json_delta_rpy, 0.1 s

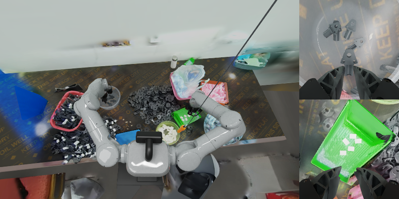R 407 -330 138, 8 -2 -100, 42 91 1, 30. L 496 398 91, 3 14 -99, -90 -42 -9, 15. Camera -134 3 1358, 46 0 -89, 3 -100 2

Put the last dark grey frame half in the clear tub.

{"right": {"grip": 0.39}, "left": {"position": {"x": 1.3, "y": 0.8, "z": -13.1}, "grip": 0.00}}
